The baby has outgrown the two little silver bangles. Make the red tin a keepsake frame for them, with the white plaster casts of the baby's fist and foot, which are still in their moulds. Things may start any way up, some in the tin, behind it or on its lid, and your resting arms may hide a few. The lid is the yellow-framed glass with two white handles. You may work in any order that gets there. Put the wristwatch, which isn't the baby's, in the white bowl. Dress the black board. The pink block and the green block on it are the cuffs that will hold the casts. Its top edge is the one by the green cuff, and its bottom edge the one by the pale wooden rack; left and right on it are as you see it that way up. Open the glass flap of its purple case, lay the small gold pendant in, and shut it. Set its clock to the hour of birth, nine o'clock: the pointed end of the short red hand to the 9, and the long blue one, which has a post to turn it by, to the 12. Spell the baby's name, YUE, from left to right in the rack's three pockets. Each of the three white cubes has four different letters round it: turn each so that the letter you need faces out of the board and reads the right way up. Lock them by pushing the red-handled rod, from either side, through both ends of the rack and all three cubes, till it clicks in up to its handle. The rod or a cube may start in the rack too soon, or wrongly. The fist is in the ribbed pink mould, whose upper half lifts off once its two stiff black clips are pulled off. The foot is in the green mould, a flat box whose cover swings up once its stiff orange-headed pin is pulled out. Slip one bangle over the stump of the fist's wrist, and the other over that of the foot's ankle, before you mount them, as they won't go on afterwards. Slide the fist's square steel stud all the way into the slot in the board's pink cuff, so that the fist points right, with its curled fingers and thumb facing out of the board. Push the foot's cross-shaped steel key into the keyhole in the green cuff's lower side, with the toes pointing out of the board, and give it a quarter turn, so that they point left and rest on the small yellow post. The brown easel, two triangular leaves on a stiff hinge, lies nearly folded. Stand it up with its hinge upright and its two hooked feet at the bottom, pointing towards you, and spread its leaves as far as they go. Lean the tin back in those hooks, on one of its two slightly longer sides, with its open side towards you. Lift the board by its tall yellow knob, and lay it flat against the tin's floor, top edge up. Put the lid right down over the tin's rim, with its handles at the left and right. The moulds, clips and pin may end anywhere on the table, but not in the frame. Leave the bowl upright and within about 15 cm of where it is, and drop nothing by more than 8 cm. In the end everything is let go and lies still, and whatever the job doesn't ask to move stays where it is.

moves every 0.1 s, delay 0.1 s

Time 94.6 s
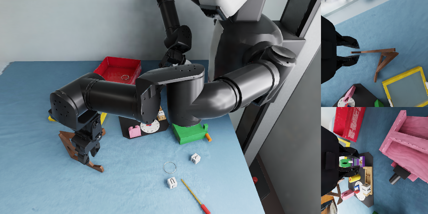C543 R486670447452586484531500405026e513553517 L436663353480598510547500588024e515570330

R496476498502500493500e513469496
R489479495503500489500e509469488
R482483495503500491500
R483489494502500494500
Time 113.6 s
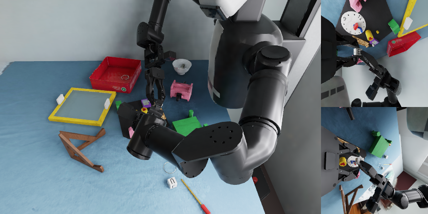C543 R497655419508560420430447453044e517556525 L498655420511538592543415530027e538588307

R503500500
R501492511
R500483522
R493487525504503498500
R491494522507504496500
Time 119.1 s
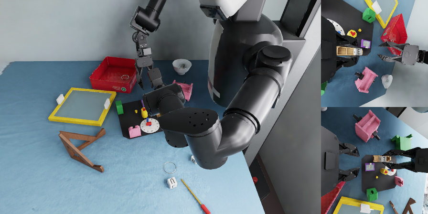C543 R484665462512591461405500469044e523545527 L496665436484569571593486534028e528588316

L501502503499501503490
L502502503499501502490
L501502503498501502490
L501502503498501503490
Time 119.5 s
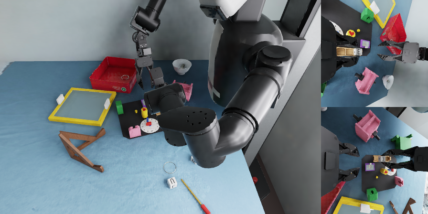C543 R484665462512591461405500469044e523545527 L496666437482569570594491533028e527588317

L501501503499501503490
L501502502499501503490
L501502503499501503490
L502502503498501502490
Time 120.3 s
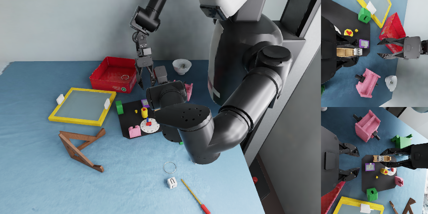C543 R484665462512591461405500469044e523545527 L496667439479571568595499531028e525588319

hold
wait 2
L502506501497500500490
L503511502495499499490
L503511502497500499490
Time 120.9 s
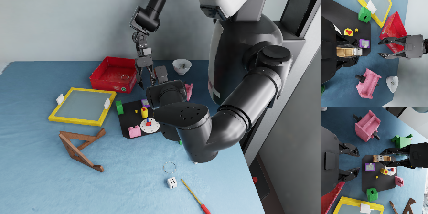C543 R484665462512591461405500469044e523545527 L497668439478572565595500531028e524588320

L500510500
L500511499
L500511500
L501509501
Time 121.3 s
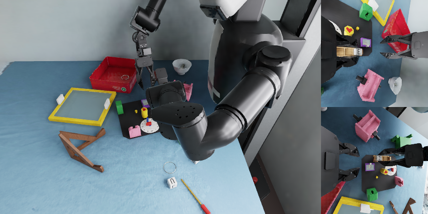C543 R484665462512591461405500469044e523545527 L497672440479574564595501531028e522590322

L501506500
L500503500500500500514
L500502500500499500511
L500501500500499499509
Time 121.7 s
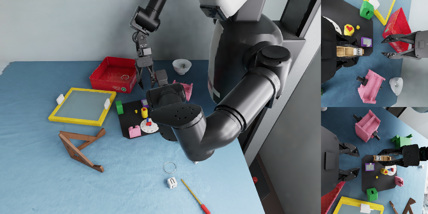C543 R484665462512591461405500469044e523545527 L497674440479574564595501531031e522591322

hold
hold
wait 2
L500494499
L500488498
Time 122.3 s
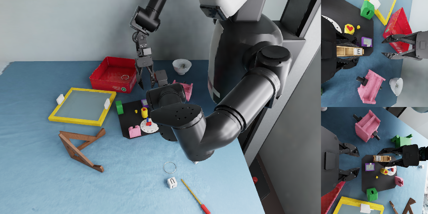C543 R484665462512591461405500469044e523545527 L497674439479574564595500532037e522591322

L500484498
L500488499
L500488498
L501487497
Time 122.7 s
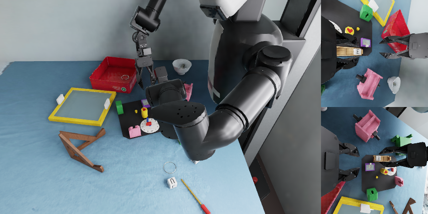C543 R484665462512591461405500469044e523545527 L497669439479574564595499532037e523588321

L500484498
L500488498
L499494499
hold
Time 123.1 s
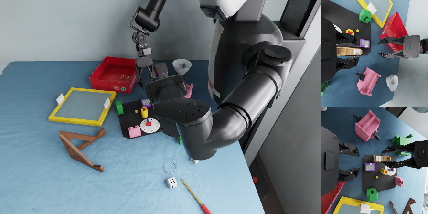C543 R484665462512591461405500469044e523545527 L497665438479574564595499532037e523586320

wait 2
L499499497501499500500e503501496
L496497490503493498500e511503489
L491495480505484495500e521506479
L488496467505477493500e532508472
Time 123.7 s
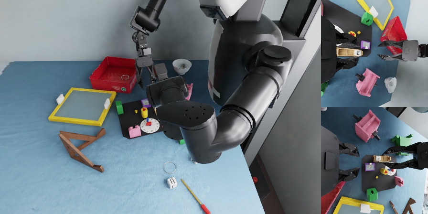C543 R484665462512591461405500469044e523545527 L496663435475573564592497539037e527586316

L485497453505471491500e543507467
L485499438505466489500e553504464
L488503422502461489500e561498465
L496508409499459488500e567492469
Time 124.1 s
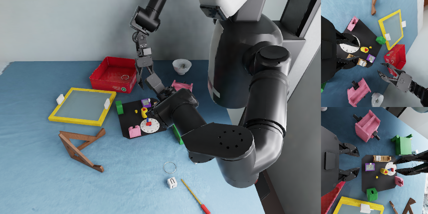C543 R484665462512591461405500469044e523545527 L490662414458573554565482574037e545588304

L508511402497459486500e569485475
L519511397494459486500e568478482
L531509399491461486500e565473489
L541507406490465486500e558470496
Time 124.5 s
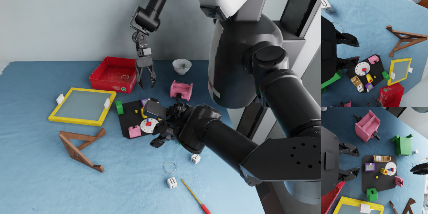C543 R484665462512591461405500469044e523545527 L495666373451585521508481598037e572581295

L545503418490470487500e550469501
L544500433490475488500e539471504
L536498452492482491500e527477505
L522498473496490495500e516486504
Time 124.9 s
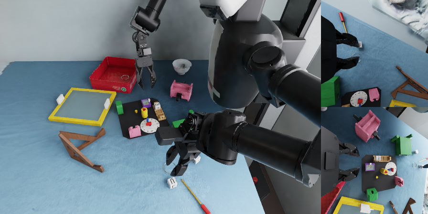C543 R484665462512591461405500469044e523545527 L512667342465593491466496594037e590571295

L509499490498496498500e507494502
L502499498
hold
hold
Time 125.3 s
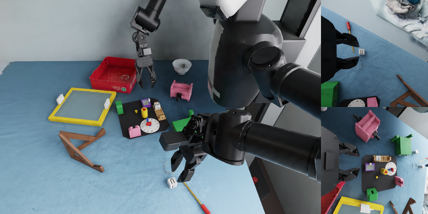C543 R484665462512591461405500469044e523545527 L516667338469594486460500592037e593568296

hold
L499506499500501500508
L497512498500502500508
L497515496500503500506
L499511497
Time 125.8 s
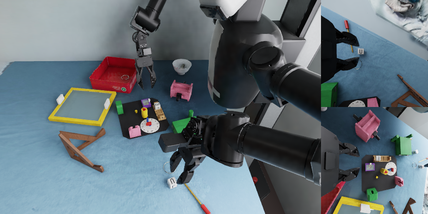C543 R484665462512591461405500469044e523545527 L515669338468594487462500592043e592568296

L499510497
L497511497
L496513497
L496512497
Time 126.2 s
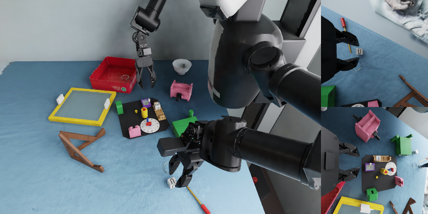C543 R484665462512591461405500469044e523545527 L514673337468594487463500593044e590570295

L498508499
L499505499
L499504498
L499503498500500500460
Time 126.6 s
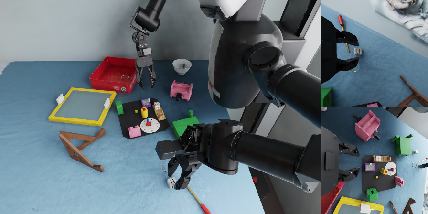C543 R484665462512591461405500469044e523545527 L513676337468594487463500593044e588571295

L500502498500500500460
L500501499500500499465
L501501499500500499474
L501501499500500500474
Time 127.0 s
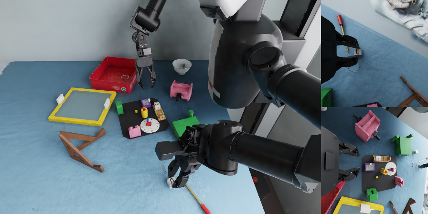C543 R484665462512591461405500469044e523545527 L513676336468594488463500593028e588572295

L501501499500500500474
L501495499
L501489499
L498485499
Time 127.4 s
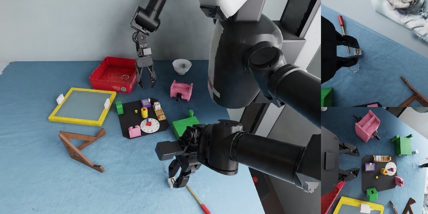C543 R484665462512591461405500469044e523545527 L513676336469594488463500593028e588571295

L498485499
L498484499
L498484499
L498490499
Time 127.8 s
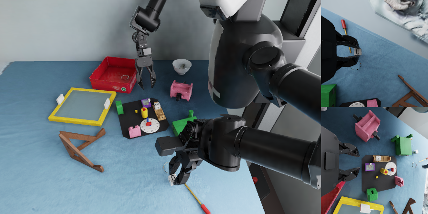C543 R484665462512591461405500469044e523545527 L513670336469594488463500593028e591569295

L498497499
hold
hold
L498500503500501501490e498502500
L491501513503504502490e493507498
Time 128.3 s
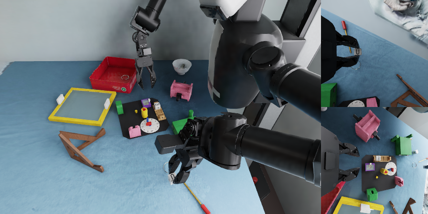C543 R484665462512591461405500469044e523545527 L513668336468594488463500593028e592568296

L483503529506508502490e484514497
L476504543508511504490e474521496
L471502558510515505490e466525497
L470500569511520505490e457526500
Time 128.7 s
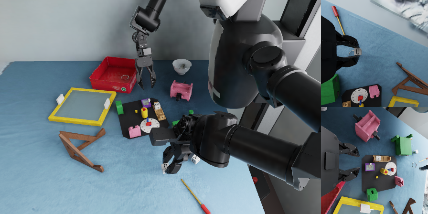C543 R484665462512591461405500469044e523545527 L505669350463593501476490596028e583575295

L469496577511523506490e449524504
L473493583511526506490e442521509
L480490588509529507490e437515516
L487488587506530507490e432507522
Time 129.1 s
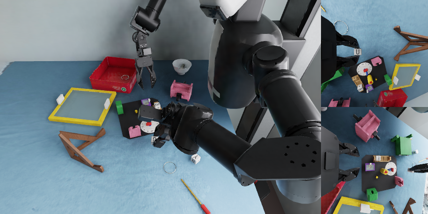C543 R484665462512591461405500469044e523545527 L494667383461587529511473596028e563583297

L497489583504532506490e431498530
L503491575501533506490e433489536
L508494564497532506490e437481542
L511498553494531506490e444474547
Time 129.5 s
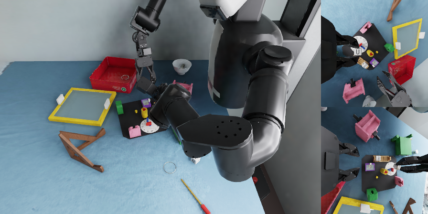C543 R484665462512591461405500469044e523545527 L494663416473583549555471579028e536582309

L512502541491529506490e452469549
L511505528488527507490e461466550
L508507517487524507490e470464549
L504508508488520506490e478466545
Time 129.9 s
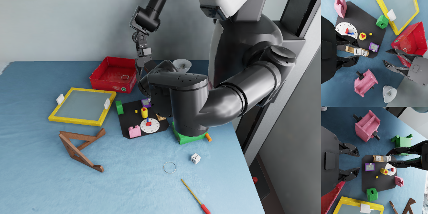C543 R484665462512591461405500469044e523545527 L499664432486587547584485553028e517571328

L500508501488517505490e485470540
L498507497489513505490e490475534
L496504497492509504490e495482525
L497503496495505502490e497489515
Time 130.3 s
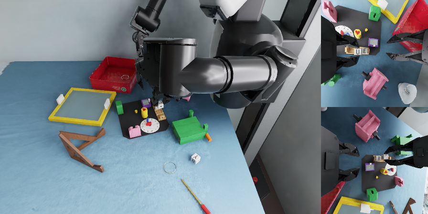C543 R484665462512591461405500469044e523545527 L500667433490593537594497535028e511560342

L496501498498501501490e499495506
L497501499
L498500499
hold
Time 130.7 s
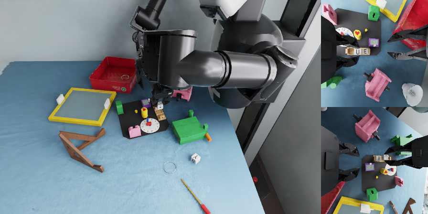C543 R484665462512591461405500469044e523545527 L500668432490594533595500531028e510558345

hold
L498505499
L497510498
L498512498
L500511499
L500510500
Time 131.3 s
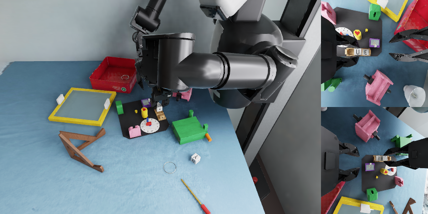C543 R484665462512591461405500469044e523545527 L499671432489594533595500532028e510559345

L500511500
L499508500
L500506500
L499503501500500500514
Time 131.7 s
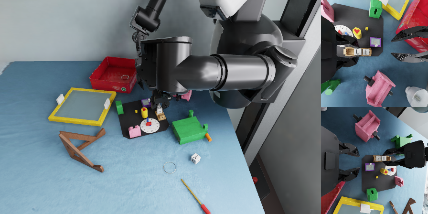C543 R484665462512591461405500469044e523545527 L499674431490594533595499532028e509561346

L499502500499500500510
L499501500500500501509
hold
hold
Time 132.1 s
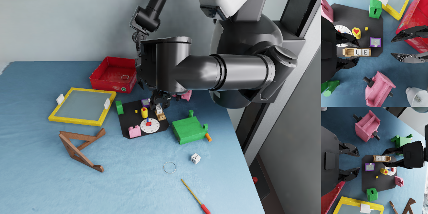C543 R484665462512591461405500469044e523545527 L499674432489594533595500532037e509562346

hold
hold
L501494499
L501488499
L499484499
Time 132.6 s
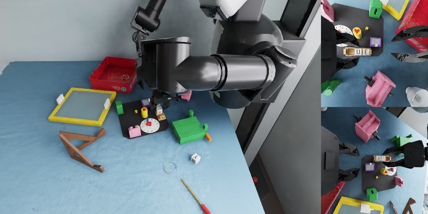C543 R484665462512591461405500469044e523545527 L499673431489594533595500532037e509561346

L499487500
L500487500
L501486499
L500484499
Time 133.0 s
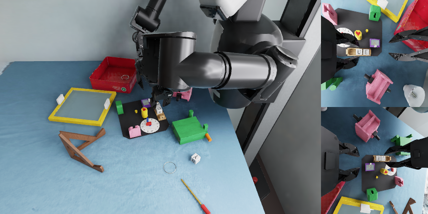C543 R484665462512591461405500469044e523545527 L499668431489594533595500532037e511558345

L499487499
L499493500
L500497500
hold
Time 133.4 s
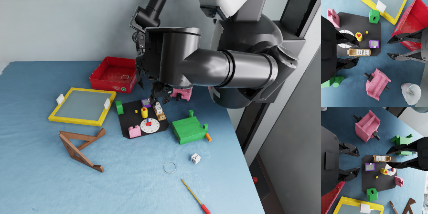C543 R484665462512591461405500469044e523545527 L499665431489594533595500532037e512555343

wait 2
L500499495499499499500e501499498
L497500480497496500500e505500488
L494501460495492500500e511501474
L497503441493488499500e518503461
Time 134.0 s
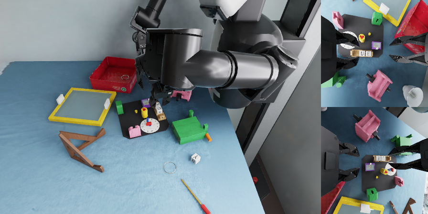C543 R484665462512591461405500469044e523545527 L499664425488595530594501535037e514555340

L503503428492486499500e526506452
L512503421492485498500e534509446
L523503420492485497500e542513445
L534503424493485496500e548518446
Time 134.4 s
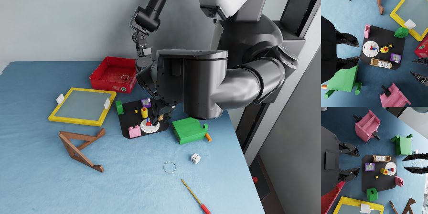C543 R484665462512591461405500469044e523545527 L501666395485598515585505553037e525559321

L543502434494486495500e553522451
L548502446496488494500e556525458
L550501458498491495500e557527465
L548501470499493496500e556528473
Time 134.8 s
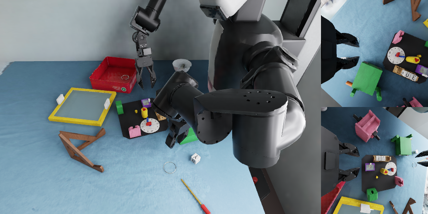C543 R484665462512591461405500469044e523545527 L519666369490599504575505566037e546567303

L544500482501494496500e550527481
L536500490502495497500e542523488
L526500495502497498500e532517493
L516500498e518510497
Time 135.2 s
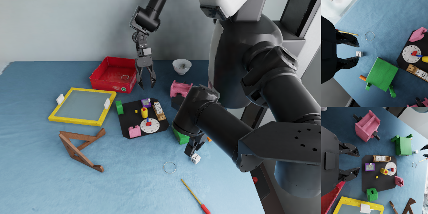C543 R484665462512591461405500469044e523545527 L535666362494600504570501572037e565577296

L507500499e507503499
hold
hold
hold
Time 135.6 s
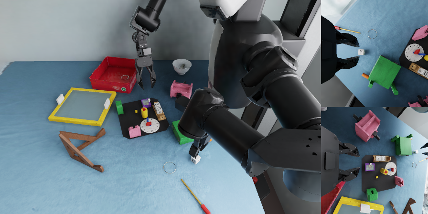C543 R484665462512591461405500469044e523545527 L538666362495600505569500572037e569579295

hold
L500506501500502500508
L500512502500504500508
L501515502500505499506
L502510501500503499500
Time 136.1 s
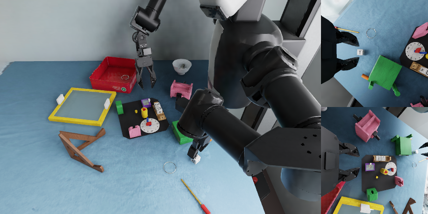C543 R484665462512591461405500469044e523545527 L538669362494600505572500570043e567579295

L501509500
L500511501
L501513501
L500513500
